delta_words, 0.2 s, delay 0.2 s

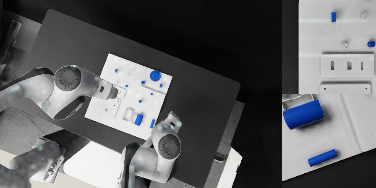R 82 764 -129, 0 100 2, 65 -1 76, 78. L -192 707 65, 1 100 1, 94 -1 -35, 38. Camera 910, 0 100 5, 100 0 0

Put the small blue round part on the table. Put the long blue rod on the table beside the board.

R right 6 down 57 away 7 tipnear 1 ccw 20 L right 75 down 45 away 15 tipleft 1 open 1
